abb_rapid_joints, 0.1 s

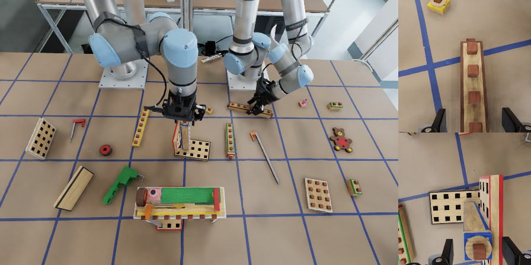R joints 115 -74 86 -104 -90 35, 495 3 240, 0 0 -100, -16 -99 0, 58. L joints -50 -82 -148 -65 74 -211, 270 330 33, -13 -48 -87, -97 25 0, 66. Camera 869 24 809, -50 5 -87, 2 100 4
T_ROB_R: MoveAbsJ [114.8,-73.9,86.4,-103.5,-90.2,34.5], vmax, fine, tool0;
T_ROB_R: g_MoveTo 58.5;
T_ROB_L: MoveAbsJ [-49.7,-81.9,-147.6,-65.2,73.6,-211.1], vmax, fine, tool0;
T_ROB_L: g_MoveTo 66.1;

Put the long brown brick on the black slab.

T_ROB_L: MoveAbsJ [-50.0,-82.6,-148.1,-64.2,73.5,-211.4], vmax, fine, tool0;
T_ROB_L: g_MoveTo 65.7;
